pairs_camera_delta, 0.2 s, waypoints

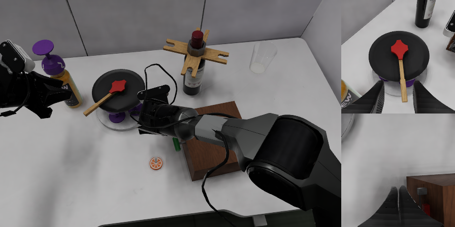R -2 32 726, 12 12 99, 96 -26 -8, 0. L -247 -55 581, 57 -11 82, 67 63 -38, 29. Camera 694, 0 -51 -86

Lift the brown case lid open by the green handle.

R: position x=+2 y=-3 z=-23 rotation rx=+0.4 ry=+0.3 rz=+0.3 | L: grip=+1
